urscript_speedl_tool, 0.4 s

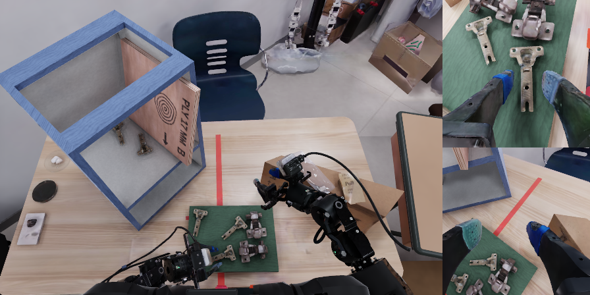R 106 689 331, -61 47 64, 77 16 61, 50. L -19 875 165, 81 49 31, 29 12 -95, 32. Camera 925, -1 85 52, 100 1 0

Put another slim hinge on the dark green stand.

speedl(in_tool([0.000, 0.000, 0.000, 0.00, 0.00, 0.00]), a=5) # right
rq_move(119) # right
speedl(in_tool([0.049, -0.031, -0.052, 0.36, -0.04, -0.24]), a=5) # left
rq_move(168) # left
